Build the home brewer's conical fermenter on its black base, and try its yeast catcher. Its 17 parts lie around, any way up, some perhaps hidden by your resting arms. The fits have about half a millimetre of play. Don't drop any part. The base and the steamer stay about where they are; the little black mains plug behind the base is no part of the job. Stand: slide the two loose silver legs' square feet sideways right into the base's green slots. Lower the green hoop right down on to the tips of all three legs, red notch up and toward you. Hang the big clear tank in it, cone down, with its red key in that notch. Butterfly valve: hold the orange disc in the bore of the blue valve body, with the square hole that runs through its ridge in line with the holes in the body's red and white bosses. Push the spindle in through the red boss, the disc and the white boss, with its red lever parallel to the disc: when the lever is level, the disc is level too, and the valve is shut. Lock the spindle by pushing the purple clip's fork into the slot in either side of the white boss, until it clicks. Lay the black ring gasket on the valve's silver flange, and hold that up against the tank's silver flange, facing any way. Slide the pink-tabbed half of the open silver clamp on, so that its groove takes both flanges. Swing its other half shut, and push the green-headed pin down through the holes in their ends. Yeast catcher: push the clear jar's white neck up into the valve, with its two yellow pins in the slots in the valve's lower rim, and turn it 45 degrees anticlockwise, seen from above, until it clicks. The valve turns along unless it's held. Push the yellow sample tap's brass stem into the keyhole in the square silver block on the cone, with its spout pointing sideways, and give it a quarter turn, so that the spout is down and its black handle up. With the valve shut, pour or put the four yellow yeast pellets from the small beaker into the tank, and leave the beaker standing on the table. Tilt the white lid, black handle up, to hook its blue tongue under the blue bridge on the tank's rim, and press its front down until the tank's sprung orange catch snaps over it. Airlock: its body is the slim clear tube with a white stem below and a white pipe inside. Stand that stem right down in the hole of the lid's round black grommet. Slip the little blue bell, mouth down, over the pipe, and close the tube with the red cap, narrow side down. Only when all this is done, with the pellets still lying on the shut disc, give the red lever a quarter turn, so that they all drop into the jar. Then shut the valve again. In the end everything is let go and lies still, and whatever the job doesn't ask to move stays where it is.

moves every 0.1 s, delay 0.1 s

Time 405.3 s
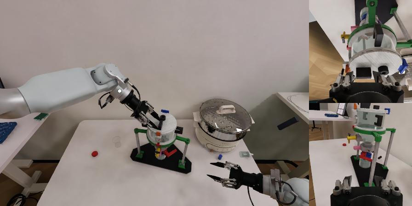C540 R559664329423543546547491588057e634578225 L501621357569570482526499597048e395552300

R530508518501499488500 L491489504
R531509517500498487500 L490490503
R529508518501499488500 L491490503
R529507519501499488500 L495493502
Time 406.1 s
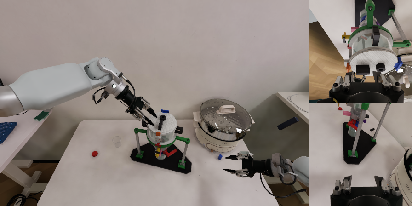C540 R583674340440568542536477590057e634582228 L498617358569570483526498597048e394550299

R527507519501499489500
R526507518501499489500
R530510518501499488500
R527508517501499489500
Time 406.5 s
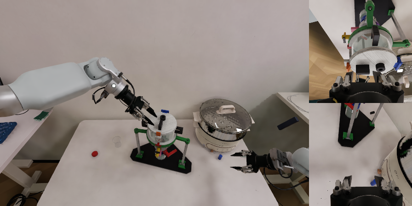C540 R595679346452578541529470591057e633587231 L498617358569570483526498597048e394550299

R527509517500499489500
R528510518500498488500
R526509517501498489500
R526508517501499489500 Le502494500
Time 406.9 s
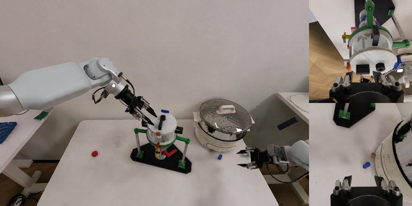C540 R607683351465585540521466592057e631591236 L498617358569570483526498597048e394550299

R529510517500499487500e493515514 Le502494500
R526509517500499488500e492515514 L500502501
R523509518500498490500
R526510516500498489500
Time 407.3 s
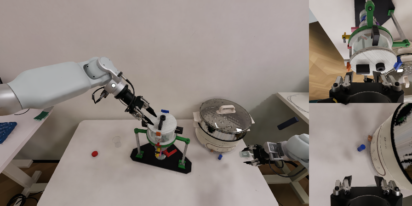C540 R619688357480590538513464592057e629596241 L498617358569570483526498597048e394549299

R524509516501499490500
R513505511501499494500
R511504508500499495500
R513504508500499494500
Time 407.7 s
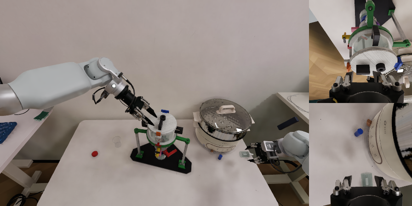C540 R627691361490592538507463593057e627598245 L498617358569570483526498597048e394549299

R512504508500499495500
R509504507500499496500
R508503506500500496500
R506502505
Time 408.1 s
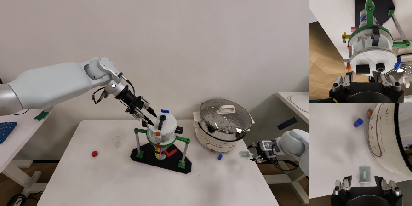C540 R632693363496593537503463593057e625599248 L498617358569570483526498597048e394548299

R505502505500500498500
R506502504500499497500
R505502504501499497500
R504501504
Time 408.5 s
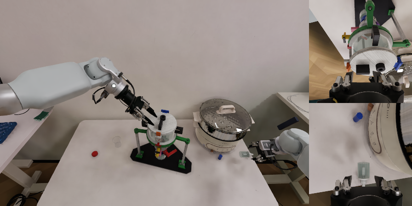C540 R634693364499593538501462593057e625600249 L498617358569570483526498597048e394548299

R503501501
hold
hold
hold
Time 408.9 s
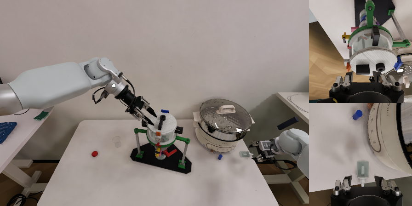C540 R634694365500593538501462593057e624601250 L498617358569570483526498597048e394548299

R500508504
R500514506
R498516506
R498512506
R499506504
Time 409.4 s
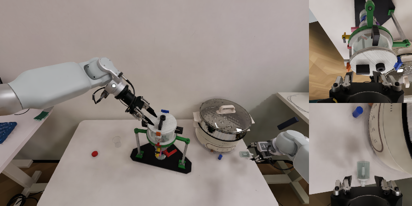C540 R635699367500593538501462593057e622603252 L498617358569570483526498597048e394548299

R499505503
R500506504
R499508504
R499507504
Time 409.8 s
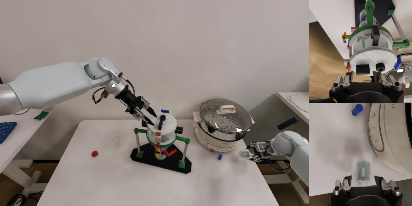C540 R635701368500593538501462593057e621604254 L498617358569570483526498597048e394548299

R499507503
R499506503
R499503502
hold
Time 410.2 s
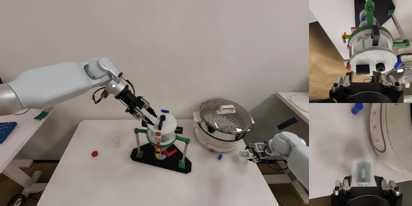C540 R634704369500593538501462593057e620605256 L498617358569570483526498597048e394548299

hold
hold
hold
R500500500499500500460
R500500500499500500460
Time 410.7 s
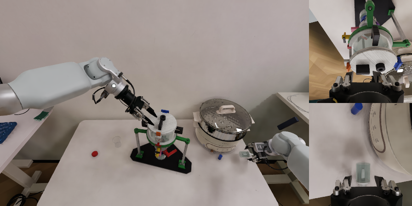C540 R635704369500593537501463593047e620605256 L498617358569570483526498597048e394548299

R499500500500500500460
R500500500500500500464
R500500499500500499464
R501500499500500499464
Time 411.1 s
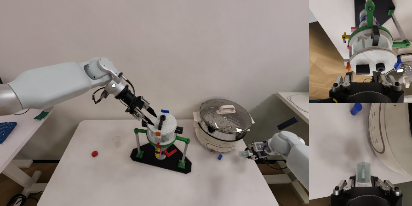C540 R634703369500593538501462593036e620605256 L498617358569570483526498597048e394548299

hold
hold
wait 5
R500484500 L494491499500495499500
R500468500 L489483498500490497500
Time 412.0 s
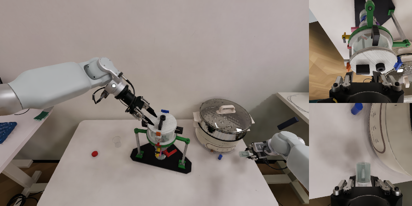C540 R634702368500593537501463593036e621604255 L497616358570570485523498597048e392548297

R494460496501500503490 L486480496501490496500
R487462492501500505490 L490483493500492497500
R487471488500500505490 L493486493500493497500
R484476486499500506490 L493486495500493497500
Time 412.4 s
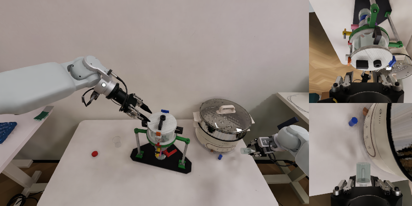C540 R629689365495593537503463593036e625599250 L492609357575566495509497600048e383547290

R480477484499500507490 L491486495500493497500
R479476484500499507490 L491485496501493497500
R478476484500499508490 L491485496501493498500
R478476484499499508490 L492485495500493498500
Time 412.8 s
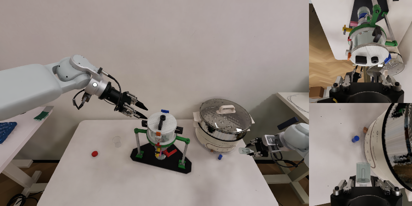C540 R620680360484592537506464593036e629594243 L488604357577564504498496600048e376547283

R478476485499500508490 L492485495500493497500
R477476488500500508490 L491485495500493497500
R475476489500499508490 L491485495500493497500
R475477490499499509490 L492485495501493497500
